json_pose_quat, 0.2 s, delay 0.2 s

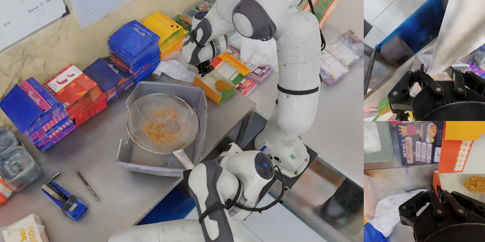R 463 -389 33, -1 -6 -100, -100 7 1, 13. L 115 55 151, 52 13 -85, 48 78 41, 62. Camera -115 354 1098, 37 -38 -85, -72 -69 0
{"right": {"position": [0.463, -0.389, 0.033], "rotation": [0.023, 0.681, -0.731, 0.016], "gripper": 0.013}, "left": {"position": [0.115, 0.055, 0.151], "rotation": [0.235, 0.300, 0.913, 0.148], "gripper": 0.062}}

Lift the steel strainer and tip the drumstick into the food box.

{"right": {"rotation": [0.023, 0.680, -0.733, 0.015]}, "left": {"position": [0.112, 0.057, 0.148], "rotation": [0.226, 0.299, 0.915, 0.151]}}
